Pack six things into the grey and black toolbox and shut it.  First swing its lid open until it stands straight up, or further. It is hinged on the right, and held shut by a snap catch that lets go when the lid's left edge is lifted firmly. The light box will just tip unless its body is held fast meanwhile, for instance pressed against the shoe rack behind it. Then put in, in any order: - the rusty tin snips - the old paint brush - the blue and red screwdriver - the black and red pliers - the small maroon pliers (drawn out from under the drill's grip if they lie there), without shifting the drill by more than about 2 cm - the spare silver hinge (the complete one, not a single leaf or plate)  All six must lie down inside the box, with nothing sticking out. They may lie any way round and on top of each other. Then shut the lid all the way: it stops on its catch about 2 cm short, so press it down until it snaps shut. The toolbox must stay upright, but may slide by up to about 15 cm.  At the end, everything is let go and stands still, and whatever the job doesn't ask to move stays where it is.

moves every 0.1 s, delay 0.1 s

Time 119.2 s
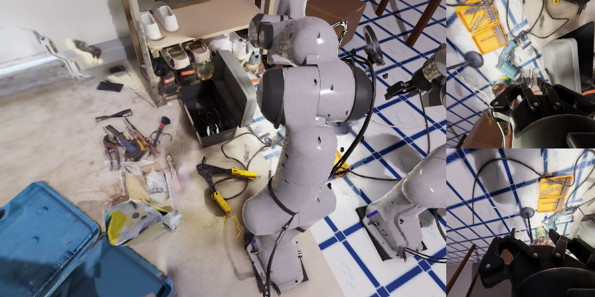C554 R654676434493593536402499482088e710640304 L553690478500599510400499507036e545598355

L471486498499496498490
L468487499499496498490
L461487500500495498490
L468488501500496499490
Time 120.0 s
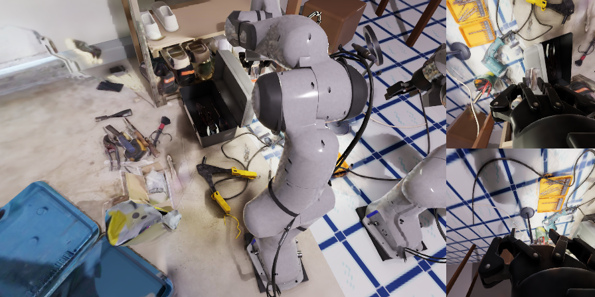C554 R654676434493593536402499482088e710640304 L530685477499599511400500493036e542597353

L466494504499496498490
L465496505499496498490
L460496507500495498490
L468497507499497498490
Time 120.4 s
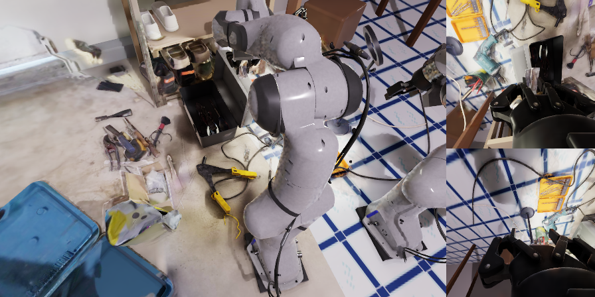C554 R654676434493593536402499482088e710640304 L518684477498599511401500487036e540597353

L466498508499496498490
L465499509499496498490
L460500510500495498490
L467500509499496498490
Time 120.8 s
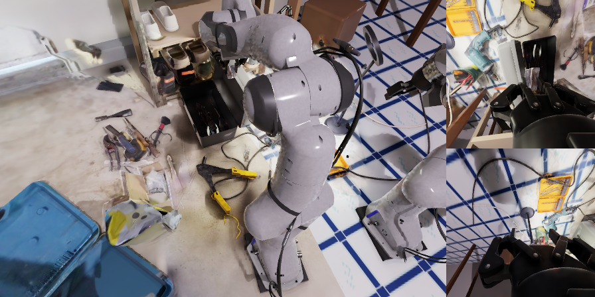C554 R654676434493593536402499482088e710640304 L507684477498599511402500480036e537598355

L467506513500496498490
L468512517500496498490
L465518521500496498490
L472515520500497499490
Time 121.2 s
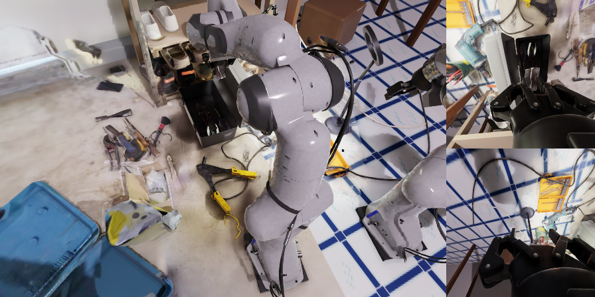C554 R654676434493593536402499482088e710640304 L496686478498599511403501474036e534600358

L475522525
L478527529502498500490
L478533532
L481527528
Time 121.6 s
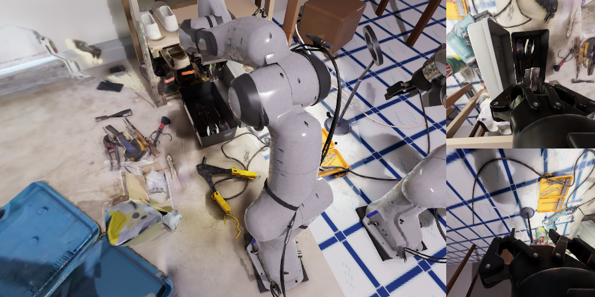C554 R654676434493593536402499482088e710640304 L489692482498599511404502471036e530603364

L481529529501498501490
L481531530
L479534533502497502490
L482529528502498502490
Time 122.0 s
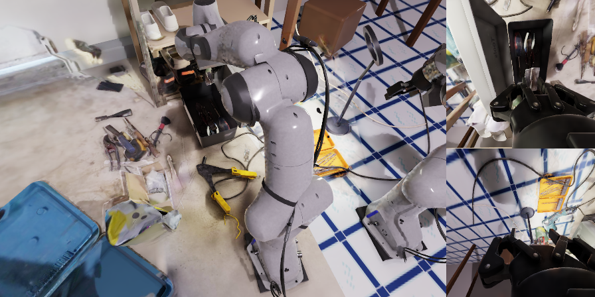C554 R654676434493593536402499482088e710640304 L484702487499599511405503469036e526608371

L481531529501497502490
L481532530501497502490
L479535532501496502490
L482529528501497503490
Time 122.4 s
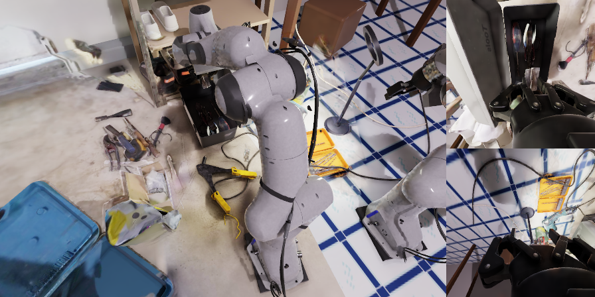C554 R654676434493593536402499482088e710640304 L481710492499599512406503467036e523613377

L483534527501497503490
L485537526502498503490
L486538526502498503490
L488543523501498502490
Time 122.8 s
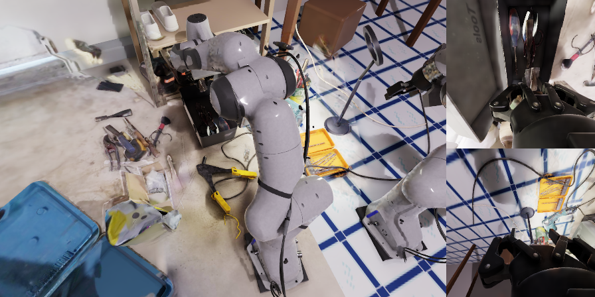C554 R654676434493593536402499482088e710640304 L476721498499599513406503465036e519620383

L490546521
L492539519
L493540517501499503490
L494542516501500503490
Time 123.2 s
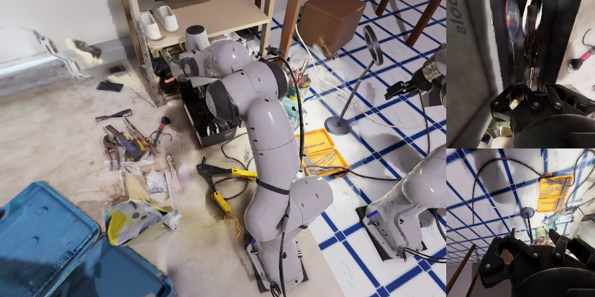C554 R654676434493593536402499482088e710640304 L474734501499599513407504464036e516627389

L495535514501500503490
L496535513500500503490
L496534513500500503490
L496530512501500503490
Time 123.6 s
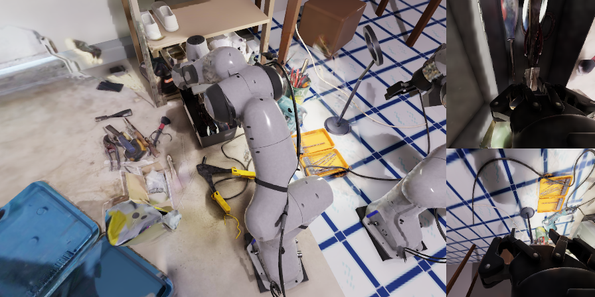C554 R654676434493593536402499482088e710640304 L474745502499599513407504464036e515633392

L496528511501499503490
L496519510501499503490
L496512509501499503490
L497506509501500503514
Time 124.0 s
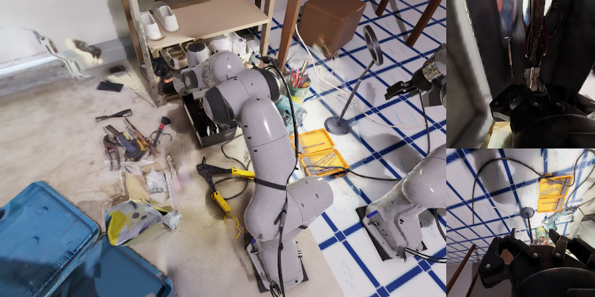C554 R654676434493593536402499482088e710640304 L473753503499599513407504464036e514637394

L497503508501500503511
L498501508500500503511
L498500507500500503505
L498477505
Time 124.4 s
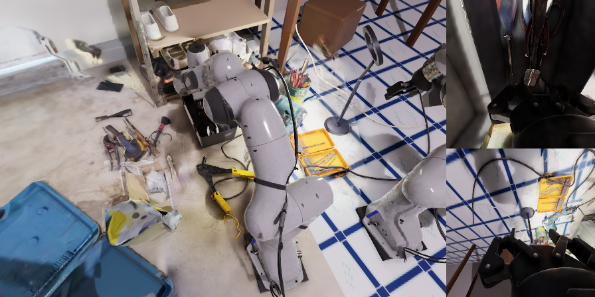C554 R654676434493593536402499482088e710640304 L473753503498599513407503464047e514638395

L499454503
L500432498
L503417491
L506412484
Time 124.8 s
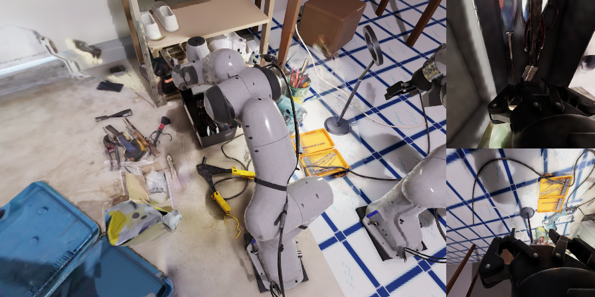C554 R654676434493593536402499482088e710640304 L472743505497599515407503464047e515634393

L509414479
L510442479
L509469482
L508491486
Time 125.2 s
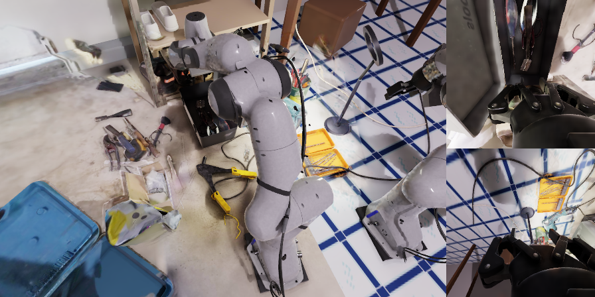C554 R654676434493593536402499482088e710640304 L472719503495599515407501465047e518624386

L506503490
L505505493
L504502495
L504500496
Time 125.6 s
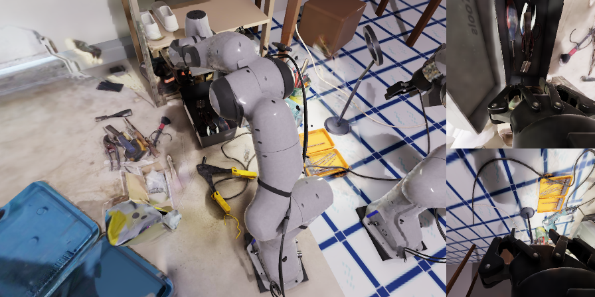C554 R654676434493593536402499482088e710640304 L473718501496599514407501465047e519621385

L504500497
L504500497
L504499497
L504499497
L504499497
L504499497
L504499497
L504499497
L503499497
L501498497
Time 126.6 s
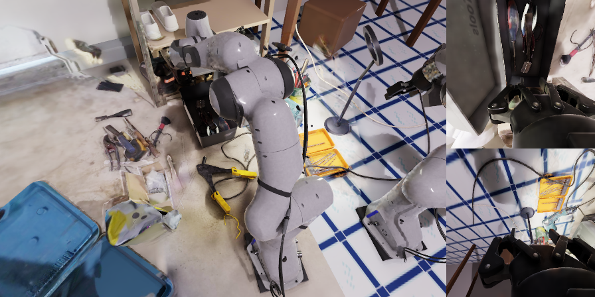C554 R654676434493593536402499482088e710640304 L474718501496599514407502464047e519621385

L499498497
L499499497
L499499498
hold
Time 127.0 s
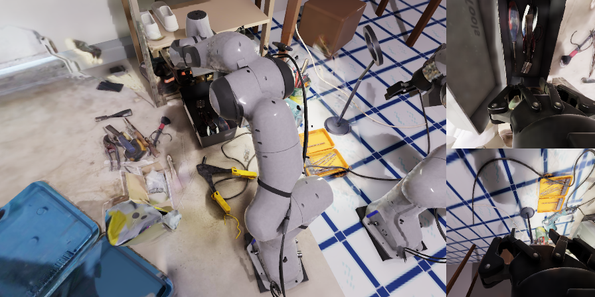C554 R654676434493593536402499482088e710640304 L474718501497599514407502464047e519621384

hold
hold
L506482486498500500540
L513464473497500500540
L519448461496500501537
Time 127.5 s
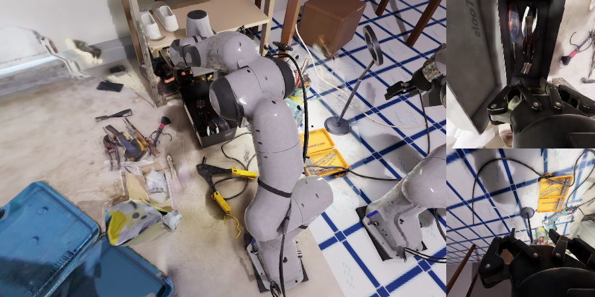C554 R654676434493593536402499482088e710640304 L475718500496599513407502464051e519621384

L523438453496500501528
L528436449496500501519
L531439449496500501510
L536452460496500501500
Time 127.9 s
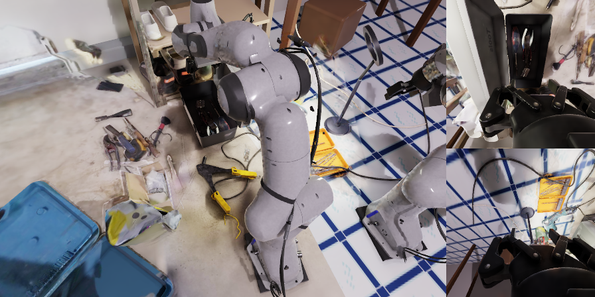C554 R654676434493593536402499482088e710640304 L481699488496600509407500464088e525609373

L540464472496500501500
L542474482496500501500
L530486491497500501500
L531494501
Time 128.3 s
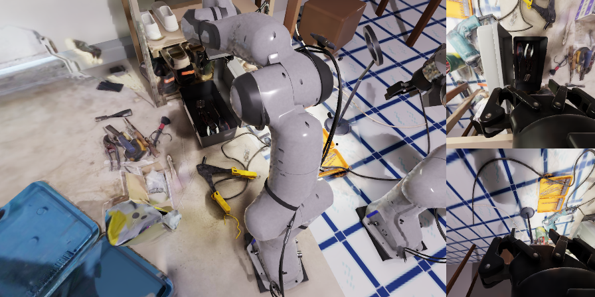C554 R654676434493593536402499482088e710640304 L493686479496600504407497464088e532602363

L534499508498500500500
L540500513497500500500
L532500512
L533501516
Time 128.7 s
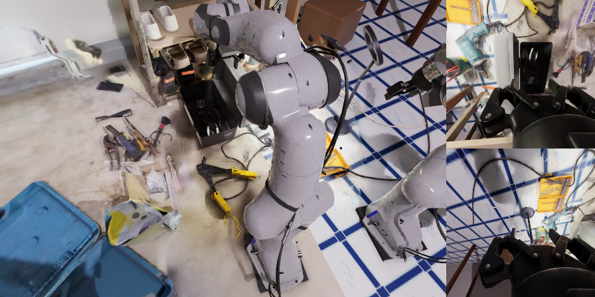C554 R654676434493593536402499482088e710640304 L502685479495600502407496463088e534601362

L533501520498500500500
L538503523
L530503523498500500500
L523515522
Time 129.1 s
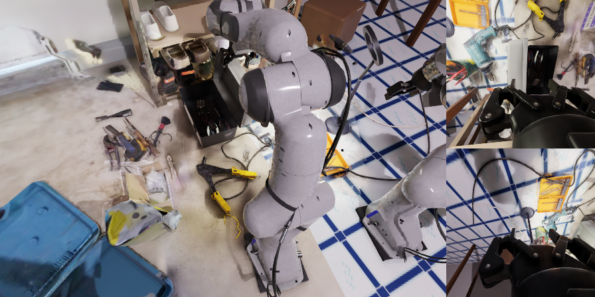C554 R654676434493593536402499482088e710640304 L515686481495600500407495464088e537602363

L515526521
L507536518
L502542518
L499545516
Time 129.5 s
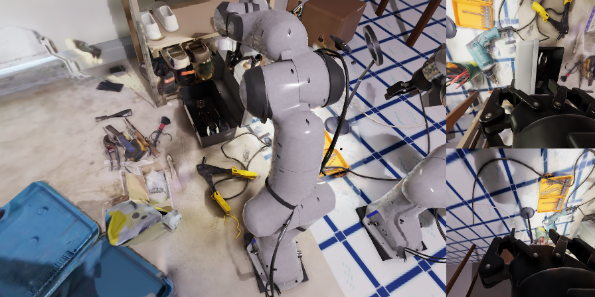C554 R654676434493593536402499482088e710640304 L520692482495600497407494463088e537603367

L498546514
L498533513502500500460
L497520513502500500460
L497508513502500500460
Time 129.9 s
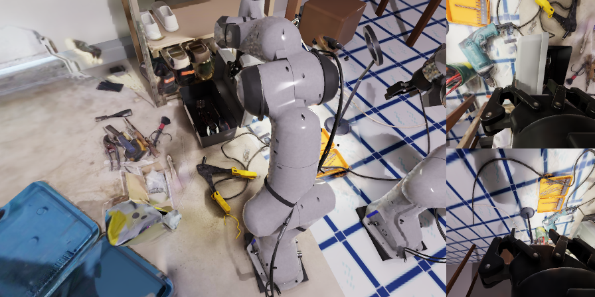C554 R654676434493593536402499482088e710640304 L520703483495600496407494463080e536605370

L497503513503500500460
L496502513503500500460
L496502512503500500460
L496502512503500500460
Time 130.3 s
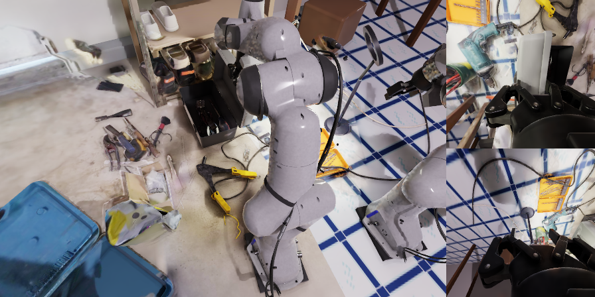C554 R654676434493593536402499482088e710640304 L521704483495600496407494464062e536606371

L496502512503500500460
L496502512
L495502512
L496502512
L496502512
L485499508506500492490
L475496504509500485490
L465495499511500477490
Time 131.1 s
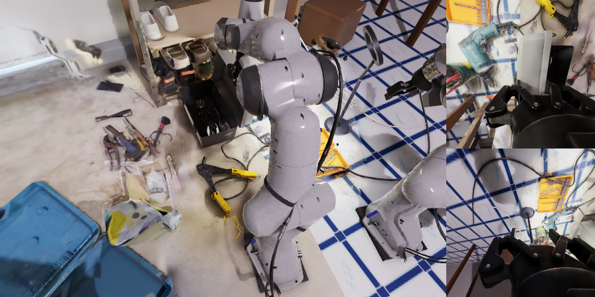C554 R654676434493593536402499482088e710640304 L521704483495600496407494463062e536605371

L458495494513501473490
L457498492514502473490
L457501492514502474490
L459505493514502474490
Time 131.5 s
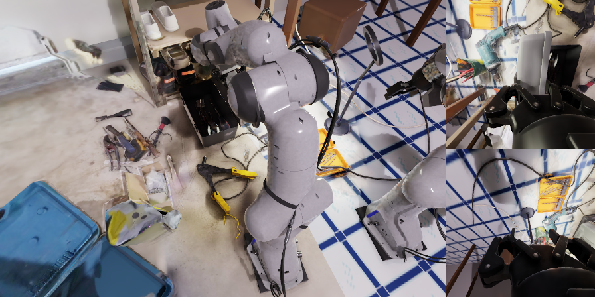C554 R654676434493593536402499482088e710640304 L510702480523597506411524462062e529604366

L459507493514502474490
L460510494514501474490
L461513494513501473490
L471511498510502481517
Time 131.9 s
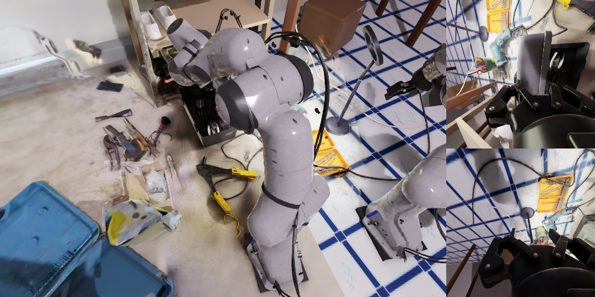C554 R654676434493593536402499482088e710640304 L499703476547586518420550467062e522605364

L482508503506502488517
L491505507504502494517
L497503509503502497517
L500499509503503498509
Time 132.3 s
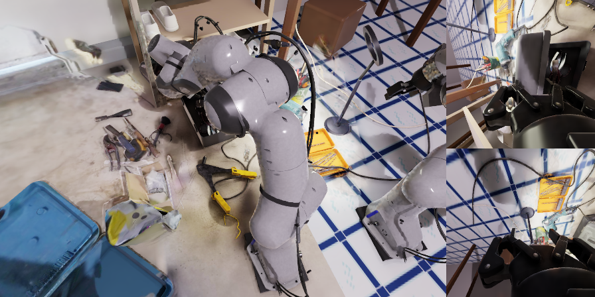C554 R654676434493593536402499482088e710640304 L493706473556579522427561468075e516608365

L500497509503503498500
L500496509503503498500
L501497509503503498500
L501497508503503498500
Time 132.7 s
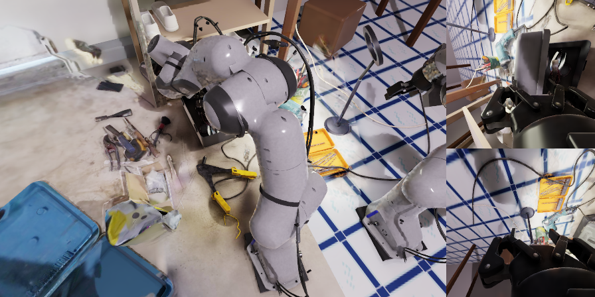C554 R654676434493593536402499482088e710640304 L493706474556579522427561468079e516608365

L501498508503503498500
L501498508503503498500
L501498508503503498500
L491484506503503498500
L482470504503503498500
L489456507501502500460
L499447511500502503460
L522447518497502507460
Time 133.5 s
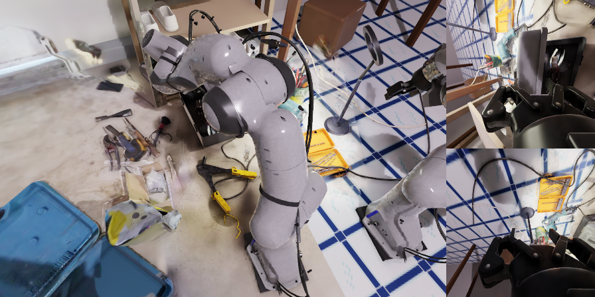C554 R654676434493593536402499482088e710640304 L489699475556579524427561470071e516608365

L541448524495501510460
L546475524494501511460
L542501521493501512460
L525514513495500509463
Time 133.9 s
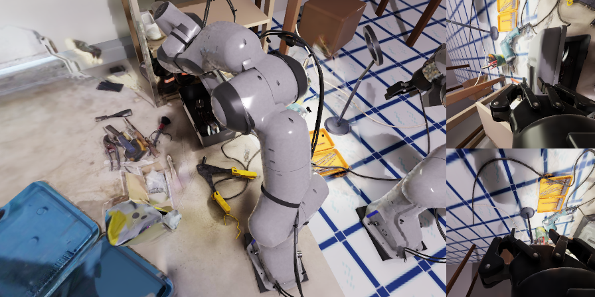C554 R654676434493593536402499482088e710640304 L497687481550584521422555470037e521606365

L501526504496499508473
L482532496497499507482
L478527494498499505492
L472525491498499506500
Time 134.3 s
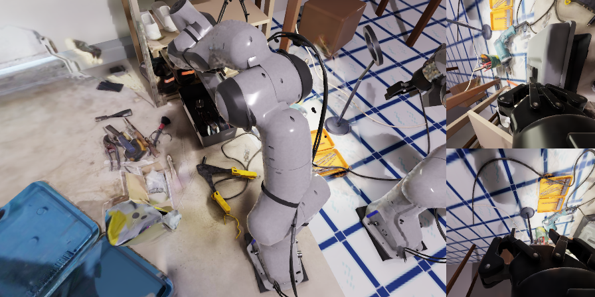C554 R654676434493593536402499482088e710640304 L501693484542589516417545468000e523606367

L467522489497500508500
L472517490498500507500
L468519488497501510500
L464523486496501512500
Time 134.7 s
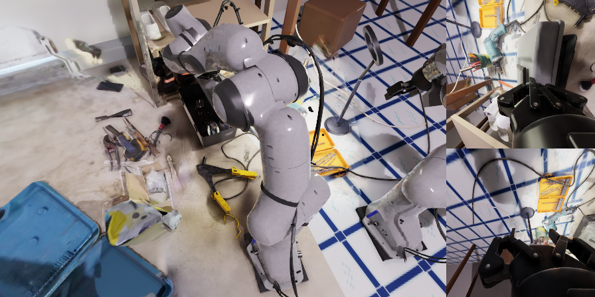C554 R654676434493593536402499482088e710640304 L493699481536592514414539466000e521607368

L468521488496501511500
L468525488496500512500
L467529489495500513500
L474526491496499511500
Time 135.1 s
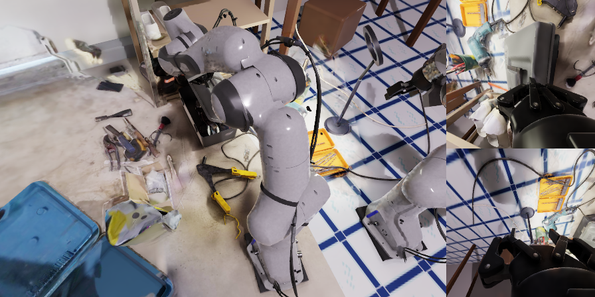C554 R654676434493593536402499482088e710640304 L483704477526596510410528465000e520608368

L475530491496499512500
L475534491495499513500
L479530492496499511500
L485529495497499509500
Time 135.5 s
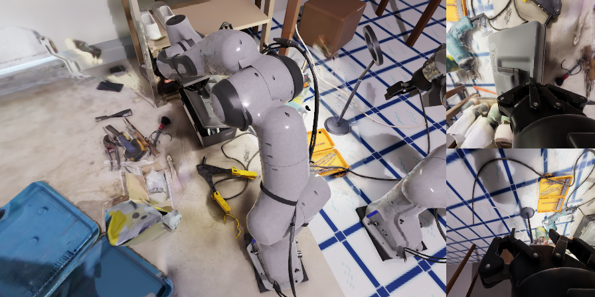C554 R654676434493593536402499482088e710640304 L475712474514599506408515465000e520609370

L488527497497499507500
L491526499498499506500
L494526500498499505500
L497519501499499504500
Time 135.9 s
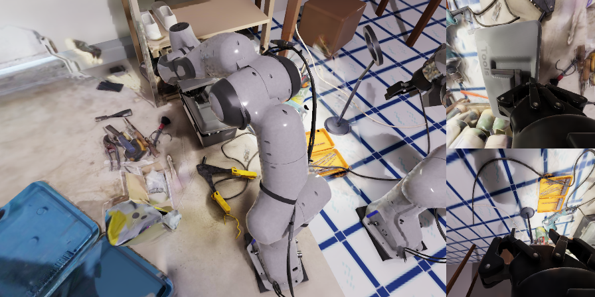C554 R654676434493593536402499482088e710640304 L471719472508600503407508464000e519611372

L497518501499499504500
L498518501499499503500
L497521501499500503500
L498521501
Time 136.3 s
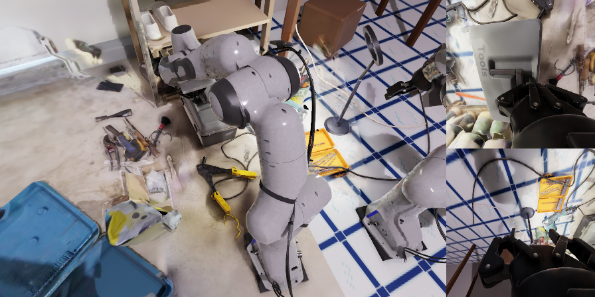C554 R654676434493593536402499482088e710640304 L470721473505600502407506464000e519611373

L498522501499499503500
L498523502499499503500
L499523502499499503500
L499520502
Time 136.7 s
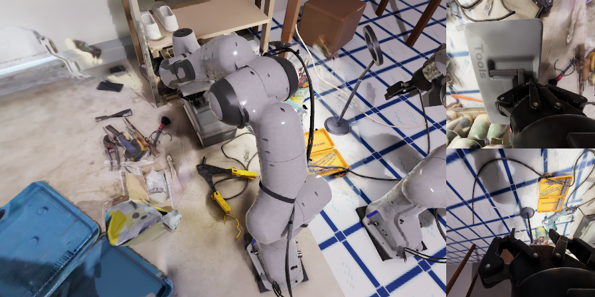C554 R654676434493593536402499482088e710640304 L469725472503600502407504464000e519612374

L499516502
L499516501
L499516501
L499516501
L499516501
L499516501
L499516501
L499516501
L499516501
L497494500
L496473499
L493453491499499501540
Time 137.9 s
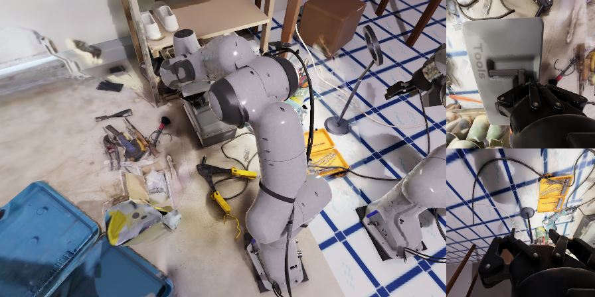C554 R654676434493593536402499482088e710640304 L469726473503600502407503464000e519613374

L491436481498499501540
L489430467498500501540
L487432455499500500540
L487438447499501500540
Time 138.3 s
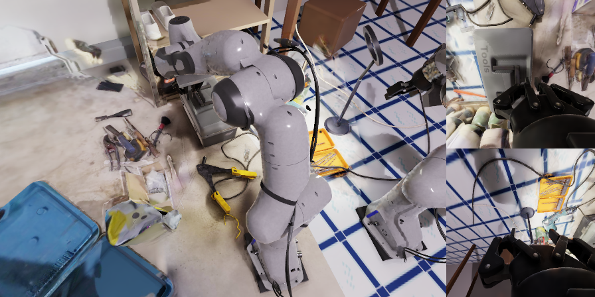C554 R654676434493593536402499482088e710640304 L465710469501600502407502462026e521608369

L488444442499502499540
L496463455499502499540
L503479471499502498539
L509493485499502498530
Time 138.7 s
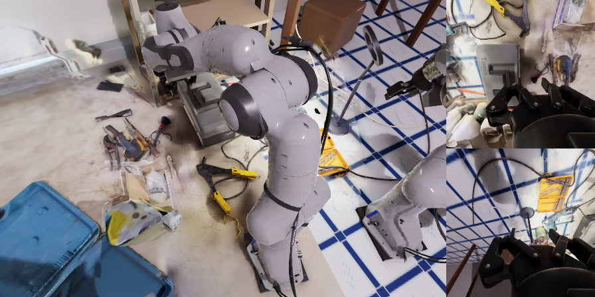C554 R654676434493593536402499482088e710640304 L459694457500600502408500462063e525602359

L510501492499502498521
L509503495499502498512
L508501496
L508500497
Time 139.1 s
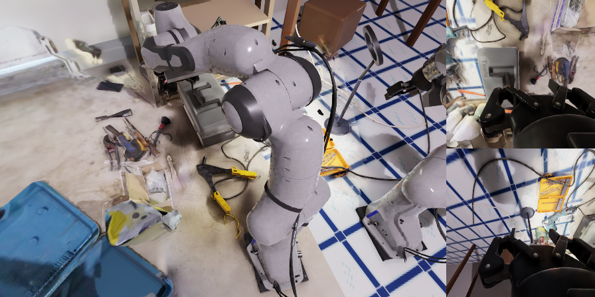C554 R654676434493593536402499482088e710640304 L460693454500600501408500462088e526601357

L507499498
L507499498
L507499498
L507499498
L507499498
L507499498
L506499497
L505498498
